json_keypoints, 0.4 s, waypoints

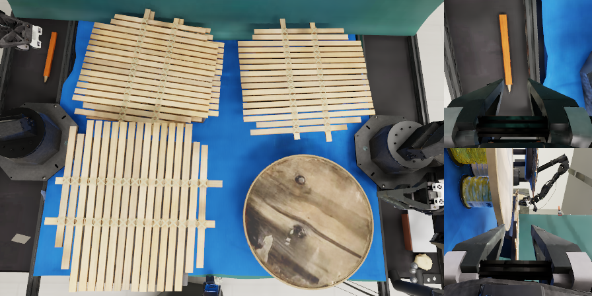R -126 -388 125, 1 100 -1, 0 1 100, 31. L 231 483 112, 30 -11 -95, -9 -99 9, 30. Camera -184 28 791, 23 -5 -97, 2 -100 5
{"right": {"points": [-127.2, -508.4, 125.9, -126.1, -388.6, 99.2, -126.3, -388.2, 150.5]}, "left": {"points": [195.2, 496.4, 226.2, 228.7, 458.2, 114.7, 233.1, 507.3, 110.2]}}

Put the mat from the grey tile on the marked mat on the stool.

{"right": {"points": [-115.4, -453.4, 168.5, -83.3, -337.9, 141.9, -83.2, -337.6, 193.9]}, "left": {"points": [170.4, 497.0, 281.1, 196.5, 412.2, 197.5, 204.1, 448.3, 174.5]}}
